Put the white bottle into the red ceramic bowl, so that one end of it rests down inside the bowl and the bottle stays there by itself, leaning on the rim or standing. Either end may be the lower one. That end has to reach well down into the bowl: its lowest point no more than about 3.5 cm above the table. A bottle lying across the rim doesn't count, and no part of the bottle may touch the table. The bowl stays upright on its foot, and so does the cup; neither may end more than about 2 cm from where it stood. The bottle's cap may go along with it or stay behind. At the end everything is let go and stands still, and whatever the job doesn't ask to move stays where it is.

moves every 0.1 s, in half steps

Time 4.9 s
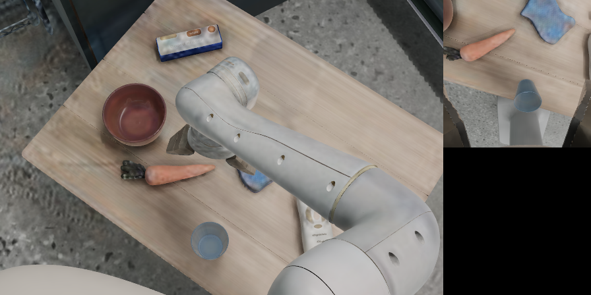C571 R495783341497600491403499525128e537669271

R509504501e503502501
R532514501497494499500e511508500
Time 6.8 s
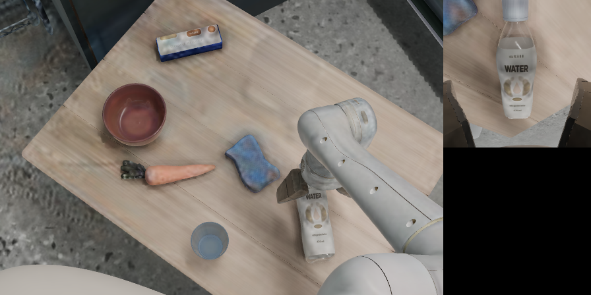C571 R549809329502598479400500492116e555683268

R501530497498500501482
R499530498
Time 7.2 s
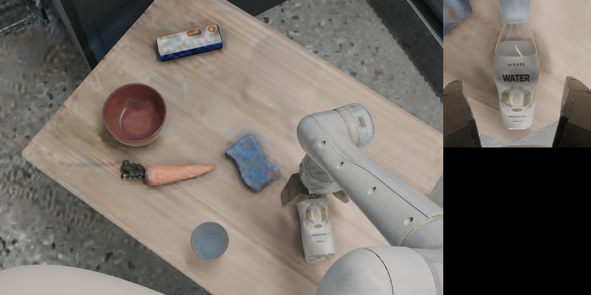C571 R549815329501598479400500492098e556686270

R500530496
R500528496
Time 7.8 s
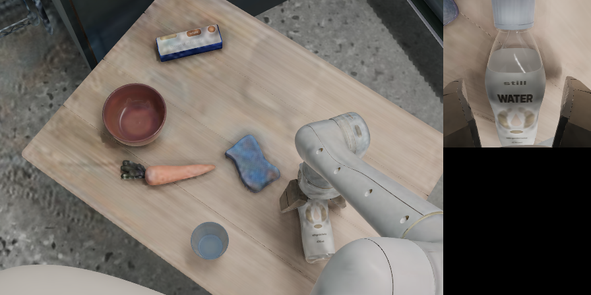C571 R549823328501598479400500492098e557690273

R499514498499500498460
R499504498499500498460
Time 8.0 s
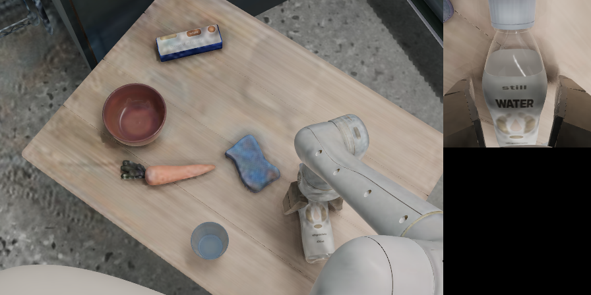C571 R550825328502598479400500492079e557691274

R498500501500498500460
R498500501500498500460
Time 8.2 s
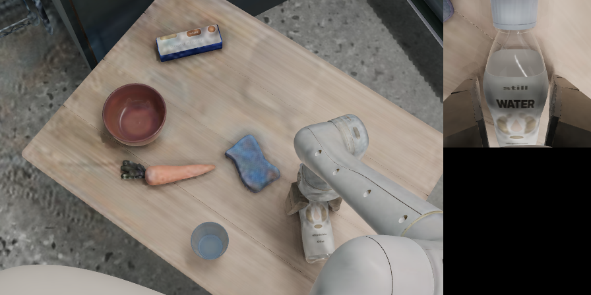C571 R550825328502598479400500492073e557691274

R498500501500500500460
R498500501500500500460
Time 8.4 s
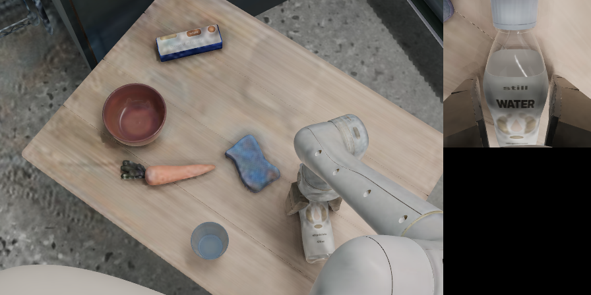C571 R550825328502598479400500492073e557691274

R498466501
R498434501
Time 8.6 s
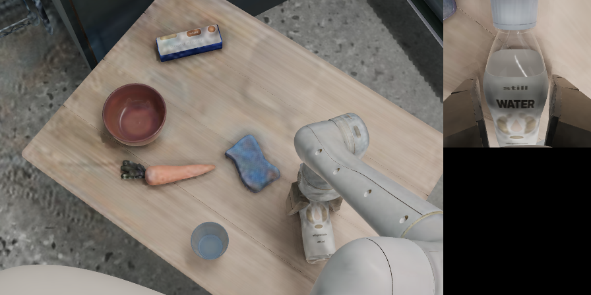C571 R549824327502598478400500492073e557690273

R495412508504492509490
R493408509504484518490
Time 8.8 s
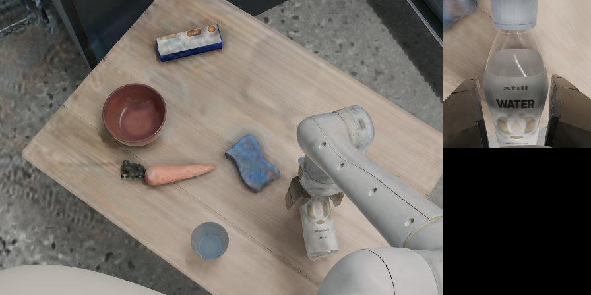C571 R548813328499598478401495486073e557685269

R488406513505480524490
R477408517504478526490
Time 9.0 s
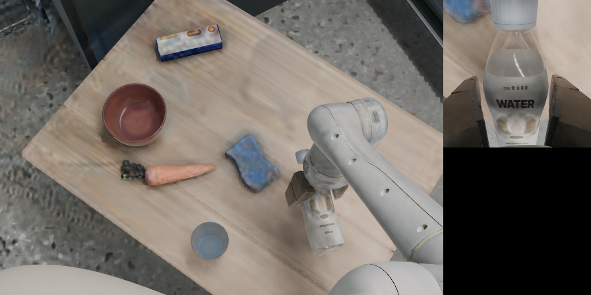C571 R546804329491597479403487478073e557683265

R462412525504480526490
R451414529503480525490
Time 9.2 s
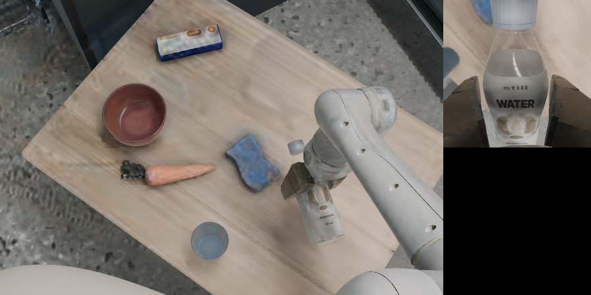C571 R542795331484596478407478470073e557682263

R440416533503478525490
R433420538505478524490
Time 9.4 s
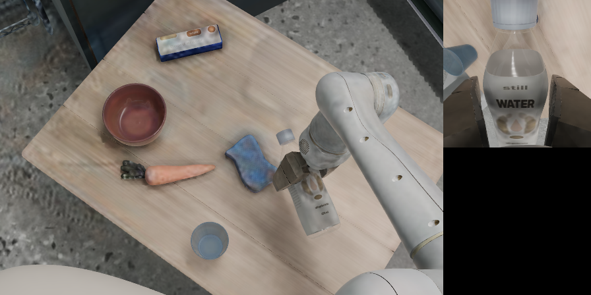C571 R536787334477595478412470463073e557682264

R426428543504480522490
R424430543503482520490
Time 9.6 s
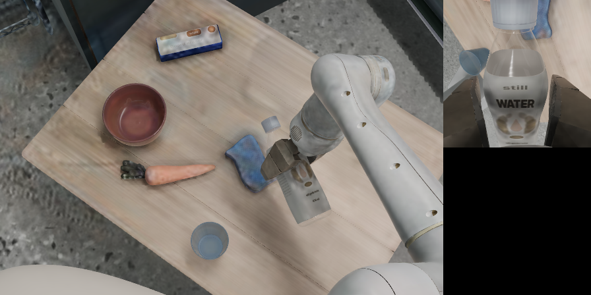C571 R531781337473593477416465458073e556682265

R452460526502490512490
R483488511
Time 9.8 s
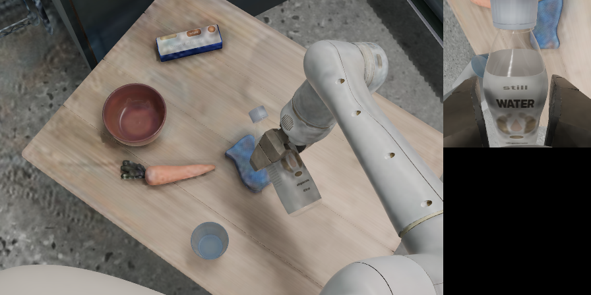C571 R525776341469592477420462454073e554682267

hold
hold
R489502504501496504490e500504506
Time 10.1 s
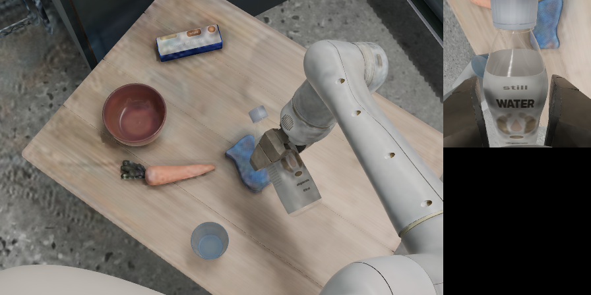C571 R525776341469592477420461454073e554682268

R463512516507488512490e503516514
R429524533515478522490e505532526
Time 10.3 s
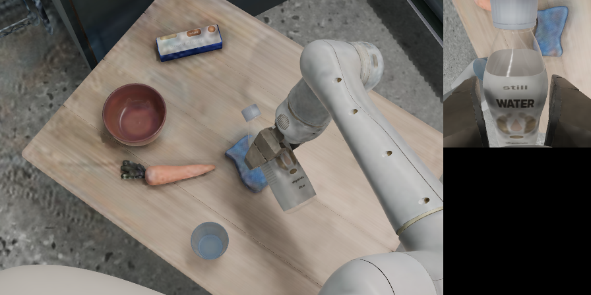C571 R520778343465591478425459448073e555684269

R397532545522472535490e509548535
R372532552527468543490e514562542
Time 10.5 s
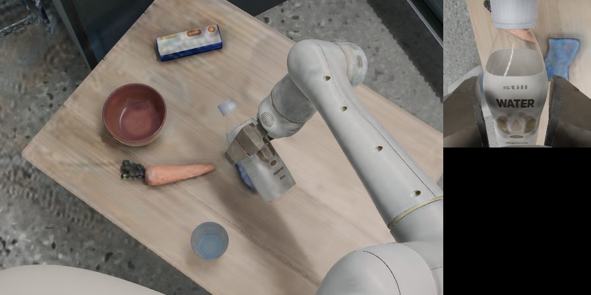C571 R508781348456588482438455436073e555689273

R357528556533466549490e514576544
R341518560538468556490e515586546
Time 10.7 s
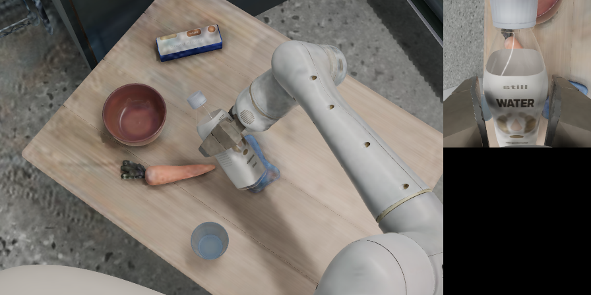C571 R492783355442580487456456422072e557697278

R341502560541472559490e512594544
R348486561546478560490e511596541
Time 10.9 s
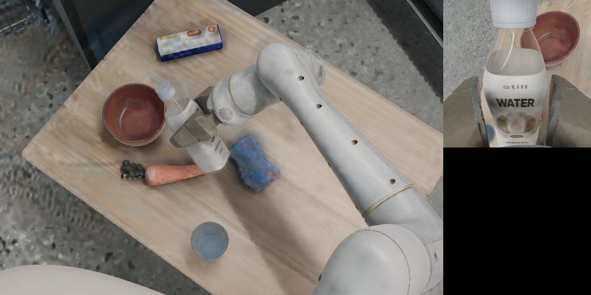C571 R476782362427568493473462411072e558706282

R362470560547486557490e510598533
R383460559546492553490e508596527
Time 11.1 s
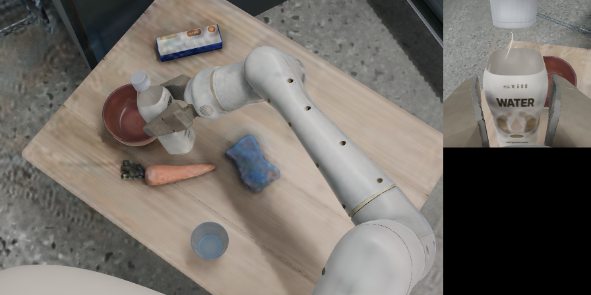C571 R462779368415553500485475404072e558715285

R407452559542498550490e504590522
R430452554536504544490e504580516
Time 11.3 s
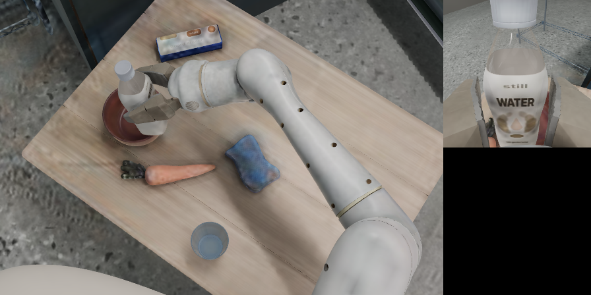C571 R452773374407537507488488401072e558724288

R456456547530508534490e504566509
R473466536522508524490e502550506
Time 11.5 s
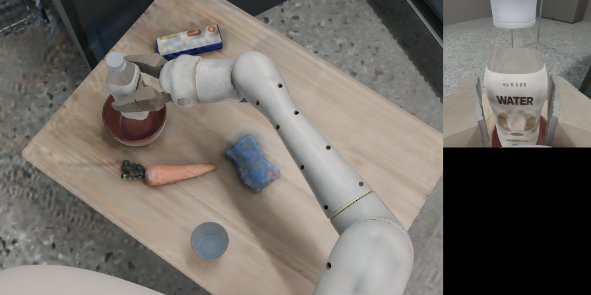C571 R448769378404526512487497401069e559730289

R489478523512506515460e501530502
R500492511503502507460e502514499
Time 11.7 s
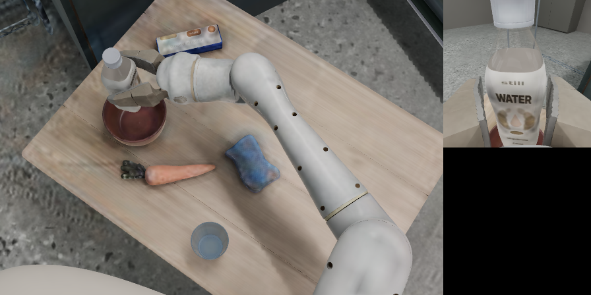C571 R447768380403522514486499401066e559732289

R504496505501502502460
R503498501500500500460
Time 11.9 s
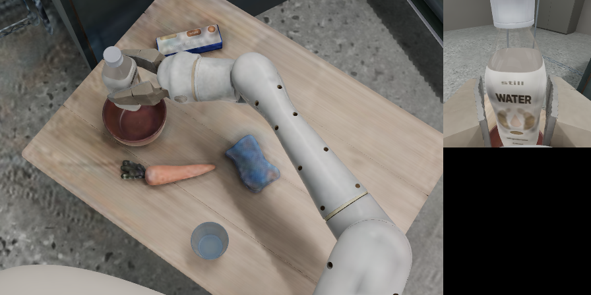C571 R447768380403521514485499401066e559733289

R503498501500500500460
R503498501
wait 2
R504550505e502534506
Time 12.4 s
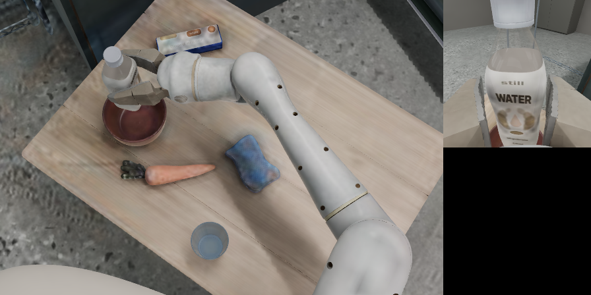C571 R447769381403521514485500401065e559734289

R506650504e499596513
R500684496e497616514
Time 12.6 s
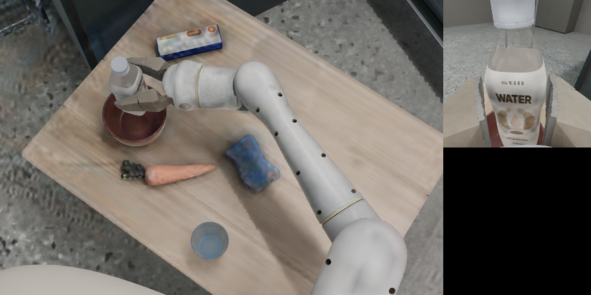C571 R448784381403521515485501401065e559742290

R494612489e496570508
R494530496
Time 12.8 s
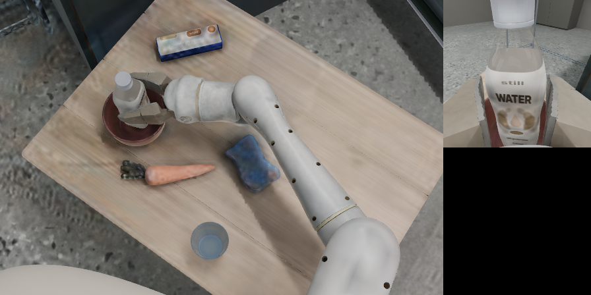C571 R448793381403521515485499401065e558749291

hold
hold
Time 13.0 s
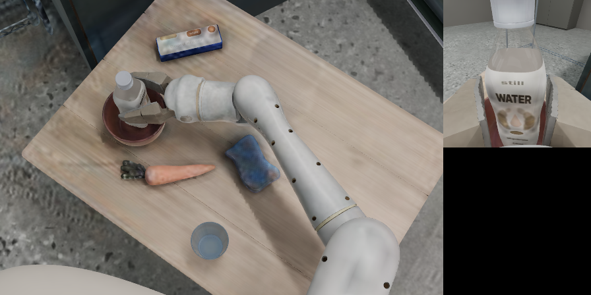C571 R448793381403521515485499401065e558749291

R497500497
R497500497
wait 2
R497504499
R497506499
R500508500
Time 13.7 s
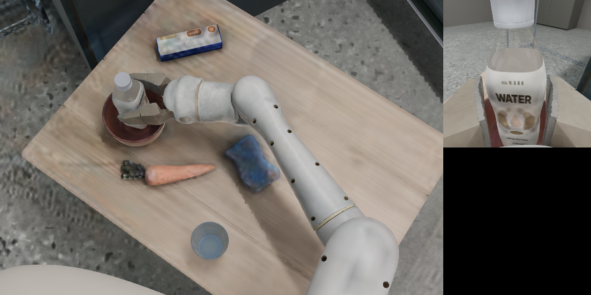C571 R447793380403521514485499401065e558749291

R500508500
R501508502
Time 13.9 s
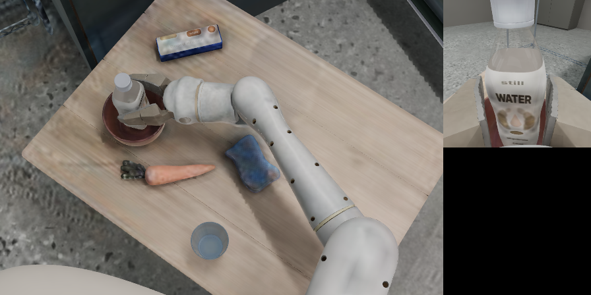C571 R447794380403521514485499401065e558750292

R503508501
R503510501
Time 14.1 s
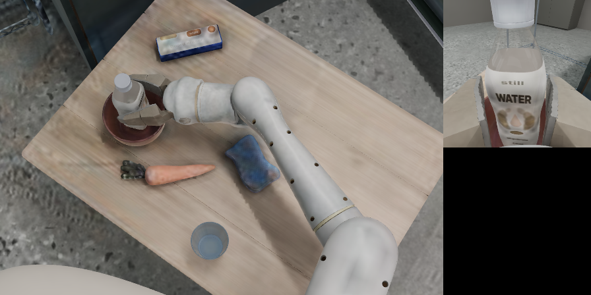C571 R447795380403521514485499401065e558750292

R503510501
R503510501
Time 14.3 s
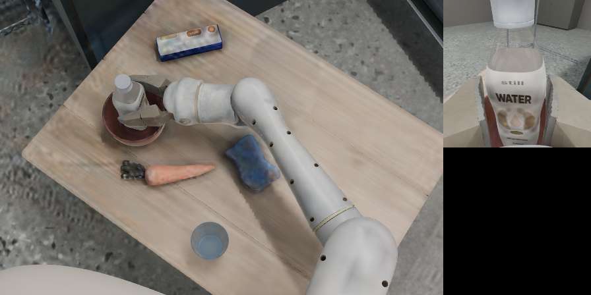C571 R447795380403521514485499401065e558751292

R503510501
R503512501
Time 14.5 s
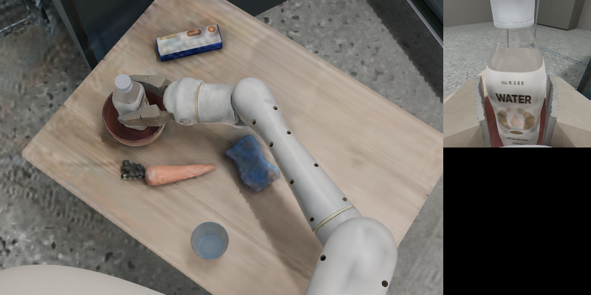C571 R447795380403520514485499401065e558751292

R500500500
hold
